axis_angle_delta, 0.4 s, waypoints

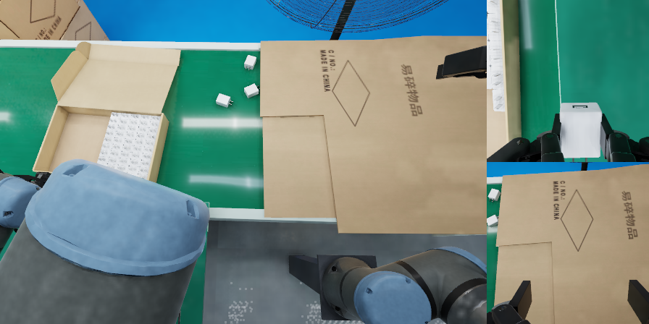R 370 -345 423, 48 -1 -88, -3 -100 -1, 87. L 202 510 80, 0 0 -100, -100 3 0, 34. Camera 109 4 760, 31 1 -95, 2 -100 -1

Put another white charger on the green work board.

left position: -9.0 7.5 -2.3; rotation: -0.06 -0.07 -1.00 0.8; gripper: 0.0
